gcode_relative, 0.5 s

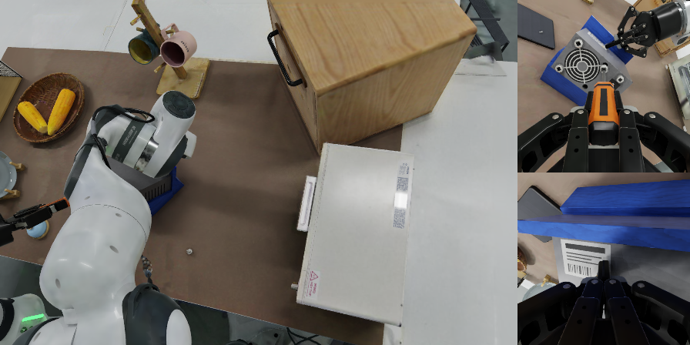R 519 -23 115, -13 62 -77, -72 -60 -36, 0. L 342 96 219, 67 -49 -55, -13 -82 56, 25. Camera 254 -572 924, 31 24 -92, 20 -96 -18

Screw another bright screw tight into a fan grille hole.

T1 G91 G1 X0.0 Y0.0 Z0.0 A0.0 B0.0 C0.0 S0.0
T2 G91 G1 X3.5 Y-2.5 Z-2.7 A0.0 B0.0 C0.0 S0.0
